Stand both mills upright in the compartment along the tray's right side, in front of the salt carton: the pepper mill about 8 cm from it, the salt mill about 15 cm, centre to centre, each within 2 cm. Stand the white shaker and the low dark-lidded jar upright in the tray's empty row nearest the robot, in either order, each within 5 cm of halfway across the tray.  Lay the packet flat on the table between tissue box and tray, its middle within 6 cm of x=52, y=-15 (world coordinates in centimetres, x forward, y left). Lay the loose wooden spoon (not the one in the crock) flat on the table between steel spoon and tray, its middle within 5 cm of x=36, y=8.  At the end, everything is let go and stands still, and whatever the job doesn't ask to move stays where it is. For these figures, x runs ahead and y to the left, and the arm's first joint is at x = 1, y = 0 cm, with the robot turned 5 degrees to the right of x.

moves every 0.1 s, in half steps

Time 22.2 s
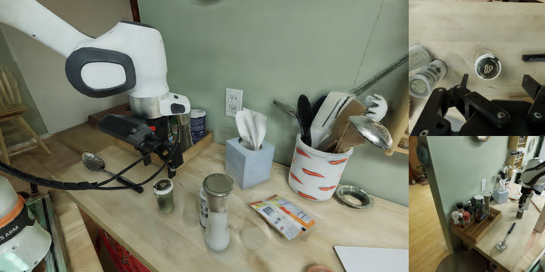C530 R465586355498600499419499559088e368463320

R505514488503496497500
R505510490503496495500
R506506492503496495500
R505504490503496497500
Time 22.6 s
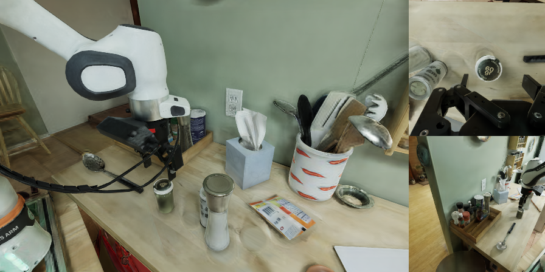C530 R465587355498600498419500559088e368463320

R504504491503496497500
R504504493503496497500
R504504493503496497500
R501502496
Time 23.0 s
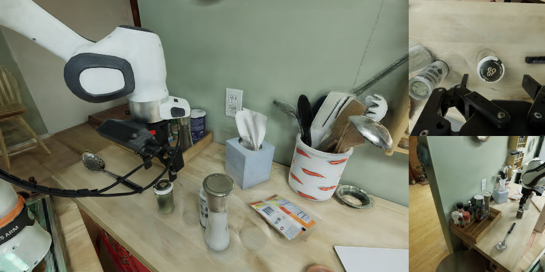C530 R466588354499600499418500558088e368463320

hold
hold
R499498502
R499498502
R499498502
R499498502
R499498502
R499498502
R499498502
R499498502
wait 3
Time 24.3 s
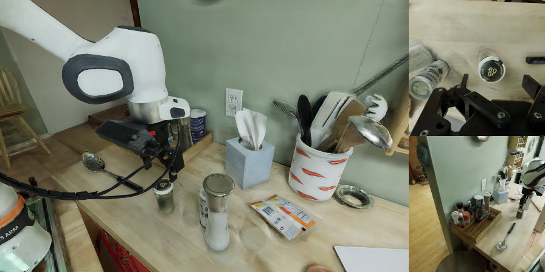C530 R466588353500600500418500557088e368463320

hold
R501516502500500500493
R502532501500500500493
R502546501500500500495
R504552501
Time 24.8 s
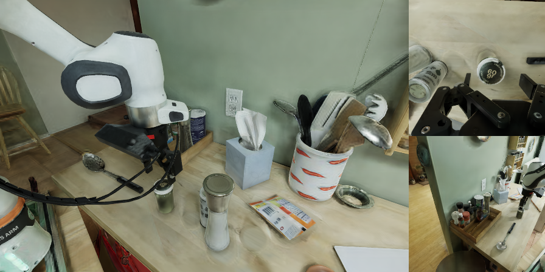C530 R465590353501600501418500557081e368463321

R506552500
R507542502
R507536502
R507530504
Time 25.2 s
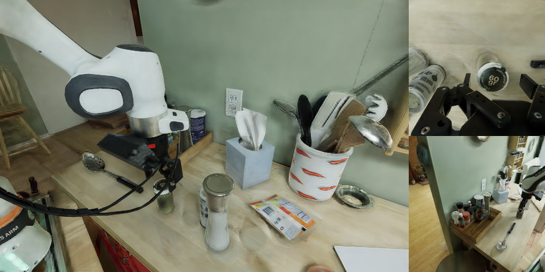C530 R465596353500600500418500558082e372463323

R507530504
R507530504
R506530505
R506528505
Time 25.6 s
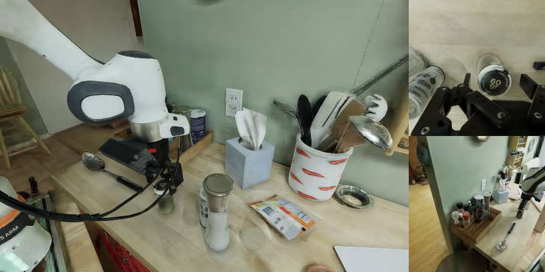C530 R465598353501600500418500558082e374463324

R506522507
R506516507
R506512507
R506510505
